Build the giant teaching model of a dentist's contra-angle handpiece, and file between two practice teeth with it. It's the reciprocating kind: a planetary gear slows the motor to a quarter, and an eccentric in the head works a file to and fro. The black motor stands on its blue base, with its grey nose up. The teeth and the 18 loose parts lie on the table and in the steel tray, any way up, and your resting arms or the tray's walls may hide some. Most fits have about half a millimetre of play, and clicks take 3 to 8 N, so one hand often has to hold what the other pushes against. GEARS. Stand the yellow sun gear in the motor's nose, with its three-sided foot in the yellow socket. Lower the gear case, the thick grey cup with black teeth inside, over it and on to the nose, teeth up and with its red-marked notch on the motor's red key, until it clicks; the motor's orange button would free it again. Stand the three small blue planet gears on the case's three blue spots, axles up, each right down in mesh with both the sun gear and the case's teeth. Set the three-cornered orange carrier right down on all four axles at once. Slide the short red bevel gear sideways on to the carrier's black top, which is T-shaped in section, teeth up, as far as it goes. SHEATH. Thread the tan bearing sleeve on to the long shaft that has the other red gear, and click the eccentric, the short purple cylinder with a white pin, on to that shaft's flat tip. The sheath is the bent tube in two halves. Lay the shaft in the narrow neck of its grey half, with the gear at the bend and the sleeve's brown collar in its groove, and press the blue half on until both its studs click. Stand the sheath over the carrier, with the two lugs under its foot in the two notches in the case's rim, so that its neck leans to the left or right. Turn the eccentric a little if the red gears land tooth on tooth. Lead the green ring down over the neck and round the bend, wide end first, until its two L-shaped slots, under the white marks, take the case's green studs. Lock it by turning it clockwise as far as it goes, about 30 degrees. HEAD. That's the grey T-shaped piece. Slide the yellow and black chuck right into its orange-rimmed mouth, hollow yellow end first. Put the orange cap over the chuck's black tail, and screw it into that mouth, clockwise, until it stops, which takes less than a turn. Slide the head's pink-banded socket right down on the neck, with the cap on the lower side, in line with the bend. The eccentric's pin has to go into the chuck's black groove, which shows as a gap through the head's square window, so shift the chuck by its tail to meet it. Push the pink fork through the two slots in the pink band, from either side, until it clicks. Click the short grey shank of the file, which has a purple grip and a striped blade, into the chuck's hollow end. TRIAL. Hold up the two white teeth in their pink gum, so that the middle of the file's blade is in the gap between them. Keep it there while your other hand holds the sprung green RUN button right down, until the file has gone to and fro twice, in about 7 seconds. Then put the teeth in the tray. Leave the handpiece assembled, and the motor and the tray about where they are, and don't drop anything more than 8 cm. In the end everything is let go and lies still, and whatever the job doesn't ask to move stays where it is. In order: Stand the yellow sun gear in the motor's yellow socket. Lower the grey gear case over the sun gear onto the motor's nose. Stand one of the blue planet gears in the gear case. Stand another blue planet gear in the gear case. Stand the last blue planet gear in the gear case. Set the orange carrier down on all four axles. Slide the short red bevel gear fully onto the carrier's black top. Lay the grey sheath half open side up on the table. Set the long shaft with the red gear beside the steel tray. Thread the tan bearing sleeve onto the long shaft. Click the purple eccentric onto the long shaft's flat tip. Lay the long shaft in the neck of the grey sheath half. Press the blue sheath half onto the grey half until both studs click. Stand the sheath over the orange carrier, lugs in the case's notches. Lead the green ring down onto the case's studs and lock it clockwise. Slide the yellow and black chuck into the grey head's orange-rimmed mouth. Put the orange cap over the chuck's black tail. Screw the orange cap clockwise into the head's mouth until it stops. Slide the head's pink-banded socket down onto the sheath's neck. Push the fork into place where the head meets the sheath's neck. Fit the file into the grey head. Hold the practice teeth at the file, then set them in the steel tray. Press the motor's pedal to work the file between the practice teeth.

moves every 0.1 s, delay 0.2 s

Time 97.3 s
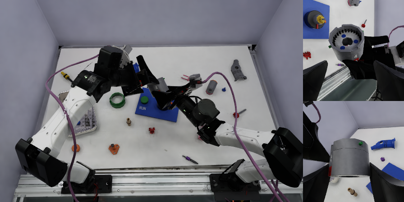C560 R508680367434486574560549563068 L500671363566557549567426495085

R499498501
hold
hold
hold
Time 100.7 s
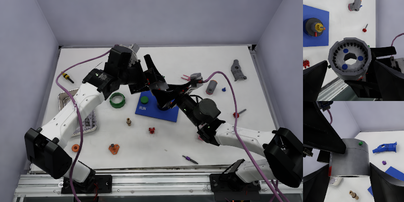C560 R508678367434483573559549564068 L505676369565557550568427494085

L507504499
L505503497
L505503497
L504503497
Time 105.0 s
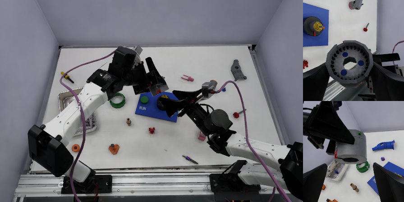C560 R516678359435480573558549565085 L508678369565558549569428495068

R498509496498499497500 L500498501
R499508496498499498500 L500498501
R500505498 L500498501
R500502499
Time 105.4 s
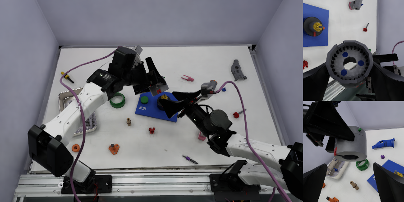C560 R516679358434482573558549565085 L508678369565558549569428495068

hold
hold
hold
hold
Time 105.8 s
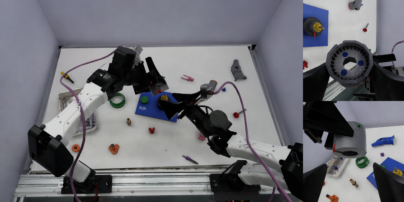C560 R516681358434484573559549564085 L508678369565558549569427495068

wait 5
R510505505504498494500 L501501502507503502490
R520512509508495487500 L502503504515506504490
R529520511510492482500 L503506505522508507490
R533526511511489478500 L504511504525510509490
R528530505511485477500 L505514501527510511490
R524532502511481476500 L506512502529510511490
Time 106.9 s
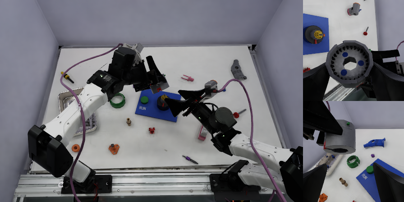C560 R524683362433485573563539567085 L508678371565553554570430485068

R522532500510480478500 L506511504530510511490
R519533499509480480500 L505509506531509511490
R516530498507480483500 L506509508531508511490
R514524497507481486500 L506509507532507511490
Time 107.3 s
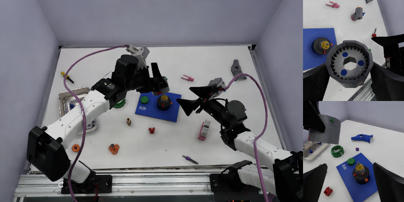C560 R535690368425492565563519575085 L510681372566546560573442464068

R511516496508482490500 L507510507532507512490
R510510497508484492500 L507509508532506512490
R508504499508486494500 L508508509531505511490
R508501501508488495500 L508509510529504510490
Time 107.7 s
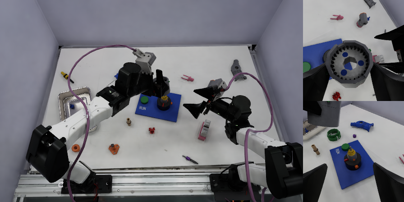C560 R541700368416501555555509583085 L512686374566537565575461446068

R505496502507491497500 L508512510526503509490
R502495501506493498500 L508516510522502509490
R500494501504495499500 L509520510518501508490
R501494502503497500500 L509522509516501508490
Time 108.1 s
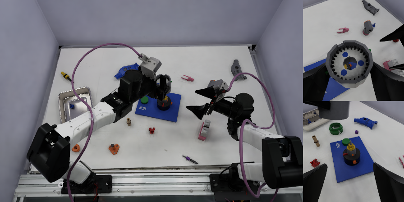C560 R543702368412503547547503588085 L514686377567525570575481436068

R501495503503498500500 L510523509513501507490
R502495504 L510525509511500506490
R502496503 L508521506508500505490
R502497502 L504523502506500505490
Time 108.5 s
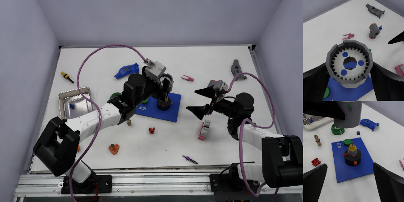C560 R543701368411502545545501589085 L516690381566519573575494434068

L501522499504500504490
L500523499503500503490
L500523498502501504490
L500524497501501504490
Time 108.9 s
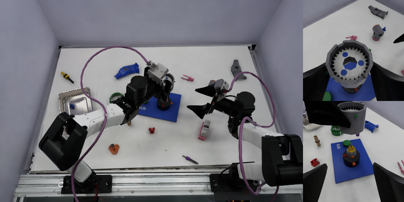C560 R543700368410501544544499590085 L518693383565516574575498434068

L499523496501501504490
L499524496501500504490
L499526496500500504490
L499526496500501504490
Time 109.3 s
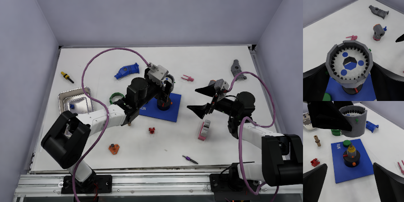C560 R543700368410501544544499590085 L518695384565515574575498434068

L498522495500501504490
L498518495500501504490
L498516495500500504490
L498516496500500504490
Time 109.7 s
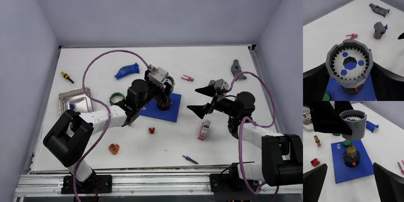C560 R543700368410501544544499590085 L518698384565515574575498434068

L498516496500500504490
L499515496500501504490
L500511497
L501505498
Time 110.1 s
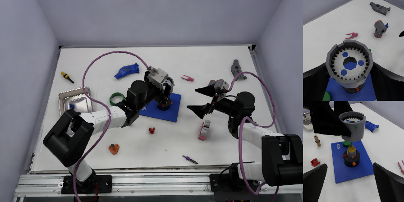C560 R543700368410501544544499590085 L518700383565516574575499434068

L501500498
L501499499
hold
hold
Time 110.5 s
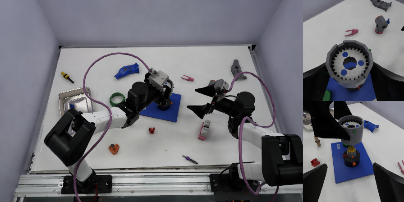C560 R543700368410501544544499590085 L518702383565518574575501434068

hold
L501502499
L502506498
L502510498
L502513499
L500514501
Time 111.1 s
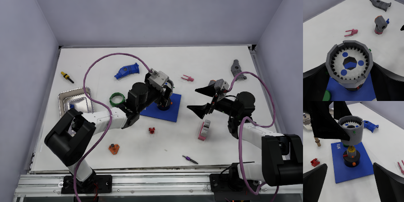C560 R543700368410501544544499590085 L518702382565517574575501433068

L498513502
L499511503
L499510503
L499510503
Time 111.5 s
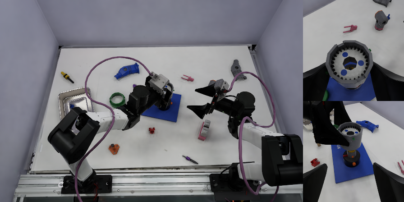C560 R543700368410501544544499590085 L518707382565519573574501433068

L498509503
L498507503
L499506503
L498506503
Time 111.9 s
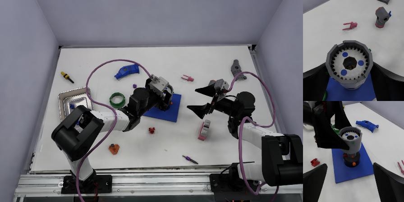C560 R543700368410501544544499590085 L518711382565519573574501433068

L498506503
L498506502
L498506503
L498504503
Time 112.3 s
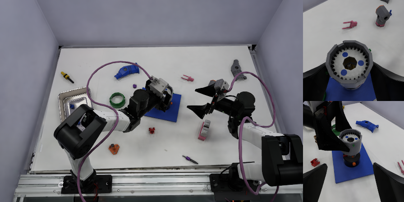C560 R543700368410501544544499590085 L518713382565518573574502433068

L498503503
L498501503
L498500502
L497500502
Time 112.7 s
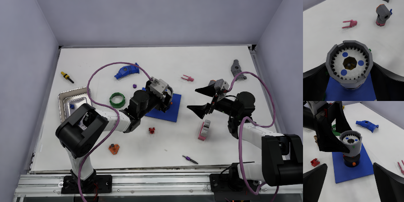C560 R543700368410501544544499590085 L518714382565518573574502433068

L498501502
L498501502
L499501501
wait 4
L500501500
L500502500
L500504500
L500505500
L500504500
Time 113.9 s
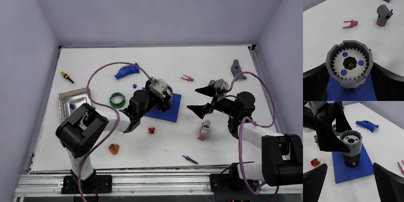C560 R543700368410501544544499590085 L518714382565518574575502434068

L500503500
L500503500
L500503500
L500502499
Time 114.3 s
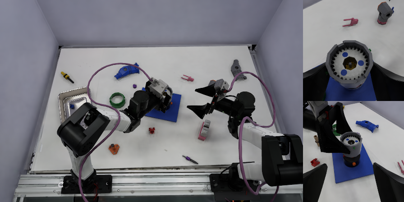C560 R543700368410501544544499590085 L518716382565518574575502434068

hold
hold
hold
L500504499
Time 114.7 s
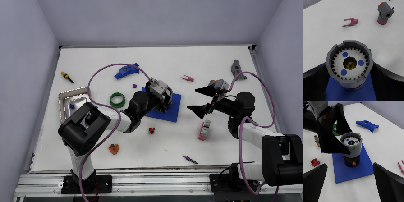C560 R543700368410501544544499590085 L518716382565518574575501434068

L500508499
L500512499
L500514499
L500513499
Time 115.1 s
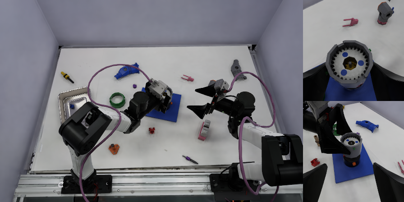C560 R543700368410501544544499590085 L518717382565517574575502434068

L500512499
L500509499
L500511500
L500513500
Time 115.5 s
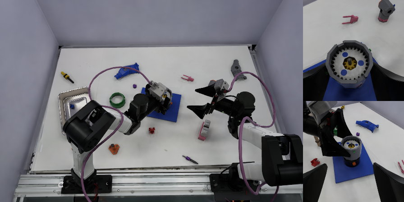C560 R543700368410501544544499590085 L518720382565516574575502434068

L501514500
L500512499
L500511499
L500511499
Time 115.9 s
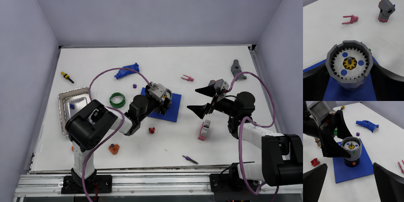C560 R543700368410501544544499590085 L518721382565515574575502434068

L500511499498500502490
L500511499498500502490
L500510499498500502490
L500507499
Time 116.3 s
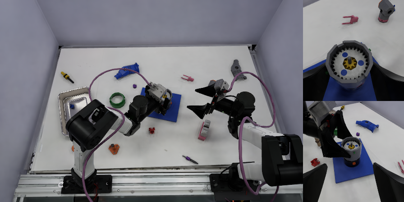C560 R543700368410501544544499590085 L518722382566515574575502434068

L500504499
L500504499
L500504500
L499504500
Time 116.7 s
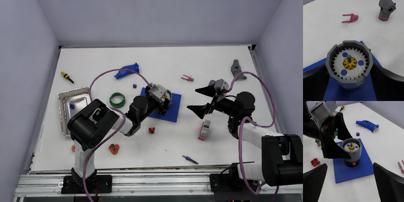C560 R543700368410501544544499590085 L518723382566515574575502434068

L499504500
L499504500
L500504499
L500504499
L500504499
L500504500
L500505500
L500506500500501500490
L500506499
L500505499
L500506499
L500506499
L500506499
L500506499
L500506499
L500506499
L500506499
L500505499
L500506499
L500506499
L500506499
L500505499
L500505499
L500503499
L500500499
L500501499500501500514
L500501499500501500514
L500501499500501500514
L501496500
L502490501503501497500
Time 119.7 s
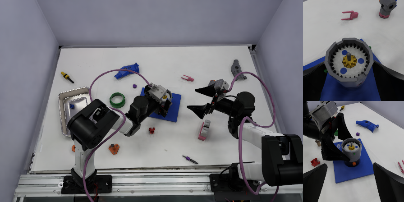C560 R543700368410501544544499590085 L518725382565518574575502433080

L502489501504501497500
L502489501504501497500
L502490501503500497500
L501491501503500498500
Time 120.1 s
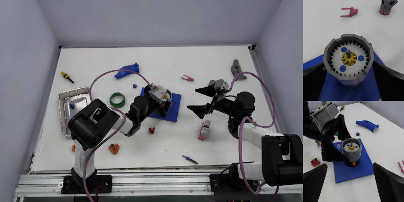C560 R543700368410501544544499590085 L518726382565519573574502433081

L501487500
L502483498
L502473498
L501463499
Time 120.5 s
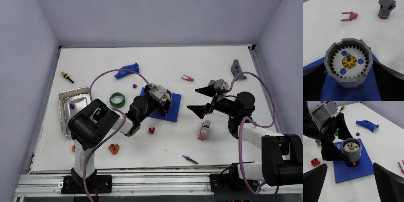C560 R543700368410501544544499590085 L518724382566516573574502433081

L500455500
L501453501
L502468500
L501485499
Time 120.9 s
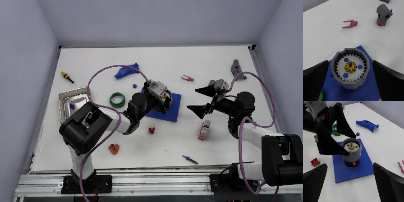C560 R543700368410501544544499590085 L518714382566513574574502433081

L501499499497500503500
L501503499497500503500
hold
L502497500
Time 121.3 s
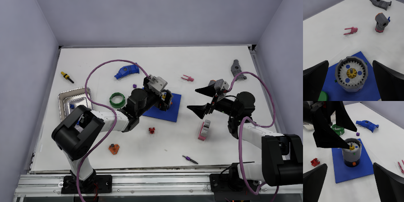C560 R543700368410501544544499590085 L518709382566513574574502433081

L502495500
L502494500
L501494500
L501494499
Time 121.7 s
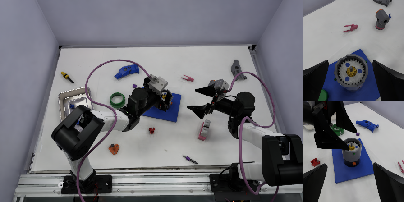C560 R543700368410501544544499590085 L518710382566516573574502433081

L501494499
L501496499
L502498499
hold
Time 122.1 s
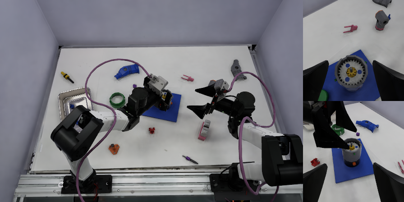C560 R543700368410501544544499590085 L518709382566516573574502433081

hold
hold
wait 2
R503497503494505500473
R506494506488510501473
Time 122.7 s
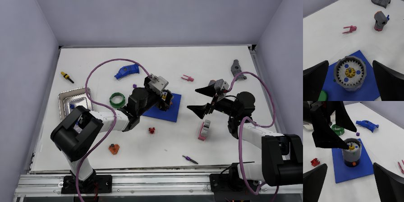C560 R543700368410501544544499590085 L518708382566516573574502433081

R513492511484515501481
R519488518483519501500
R524491523482522500500
R527496524480523500500
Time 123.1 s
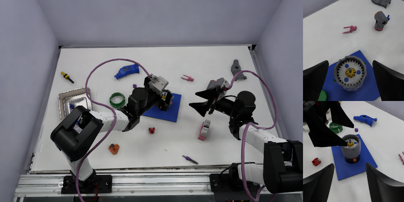C560 R545701369414506550550508586059 L518708382566516573574502433081

R529500524480523500500
R530499524481523499500
R531499525482523499500
R531499525482523499500
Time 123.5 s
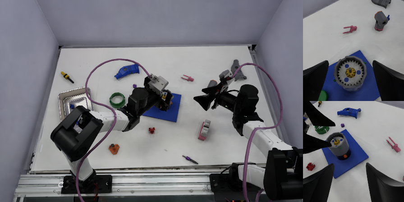C560 R552701375426518565567521571059 L518708382566515573574502433081

R532502525482523498500
R533505525481524498500
R534506525481524497500
R534506525481523497500
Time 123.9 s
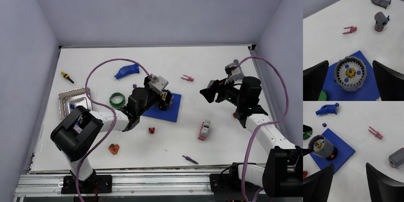C560 R561703382441532574581529551059 L518708382566515573574502433081

R535506526482523496500
R536507525482523495500
R536508524483523494500
R537508524483523494500
